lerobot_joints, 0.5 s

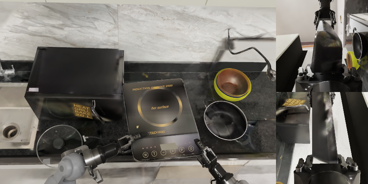R joints -94 56 91 136 -6 34 -37, 370 -272 308, 83 55 7, -9 1 100, 54. L joints 38 -63 -12 -133 29 -16 43, 388 -91 307, 37 -93 6, 9 -3 -100, 63. Camera 3 -1 1250, 53 -6 -85, -3 -100 5
{"right_j1.pos": -94.3, "right_j2.pos": 56.5, "right_j3.pos": 90.6, "right_j4.pos": 136.0, "right_j5.pos": -6.3, "right_j6.pos": 34.1, "right_j7.pos": -36.8, "right_grip.pos": 62, "left_j1.pos": 38.3, "left_j2.pos": -63.0, "left_j3.pos": -11.5, "left_j4.pos": -133.3, "left_j5.pos": 29.2, "left_j6.pos": -16.2, "left_j7.pos": 42.9, "left_grip.pos": 72}

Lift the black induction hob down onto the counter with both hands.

{"right_j1.pos": -98.4, "right_j2.pos": 61.4, "right_j3.pos": 94.8, "right_j4.pos": 135.9, "right_j5.pos": -6.1, "right_j6.pos": 38.8, "right_j7.pos": -37.2, "right_grip.pos": 45, "left_j1.pos": 39.5, "left_j2.pos": -64.3, "left_j3.pos": -7.9, "left_j4.pos": -133.3, "left_j5.pos": 31.8, "left_j6.pos": -17.4, "left_j7.pos": 42.2, "left_grip.pos": 45}
